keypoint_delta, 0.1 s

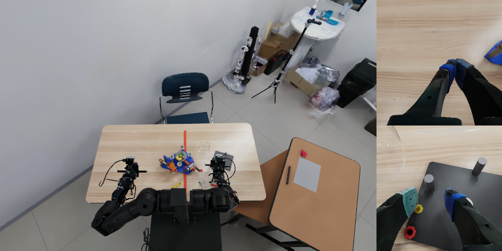R 195 1317 544, 7 49 87, 100 1 -8, 29. L -327 1142 435, 1 63 77, 100 0 -1, 0. Camera 1359, -1 85 53, 100 1 0

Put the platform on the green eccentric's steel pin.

R500506509502501498493501500 L500500500
